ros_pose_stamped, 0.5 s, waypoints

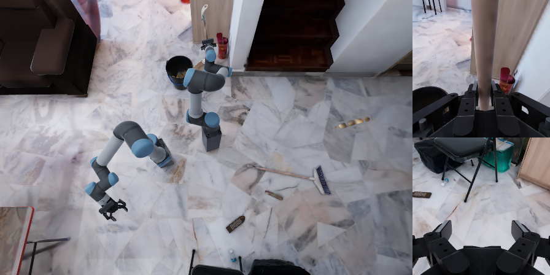R 440 -579 625, 72 27 -64, 35 -94 0, 85. L -628 445 731, -84 22 -50, 17 98 14, 16. Camera 603 -21 2149, -30 11 -95, 34 94 0
right_pose: {position: {x: 0.4399, y: -0.5786, z: 0.6254}, orientation: {x: -0.892, y: -0.159, z: -0.417, w: 0.075}}
right_gripper: {position: 0.0847}
left_pose: {position: {x: -0.6284, y: 0.4449, z: 0.7312}, orientation: {x: -0.042, y: -0.865, z: -0.103, w: 0.490}}
left_gripper: {position: 0.0164}

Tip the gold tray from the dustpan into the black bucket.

right_pose: {position: {x: 0.4398, y: -0.5788, z: 0.6255}, orientation: {x: -0.892, y: -0.159, z: -0.417, w: 0.074}}
right_gripper: {position: 0.0848}
left_pose: {position: {x: -0.5494, y: 0.4880, z: 0.5749}, orientation: {x: -0.038, y: -0.879, z: -0.039, w: 0.473}}
left_gripper: {position: 0.0000}
